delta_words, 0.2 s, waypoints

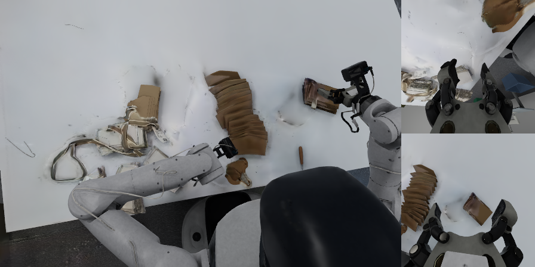R 454 855 344, -34 57 75, 91 -1 42, 121. L 21 990 62, 3 100 2, 51 0 -86, 51. Camera 1072, 0 98 19, 100 0 0

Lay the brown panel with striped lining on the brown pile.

L right 34 down 6 away 5 tipnear 1 cw 6 tipleft 2 close 1
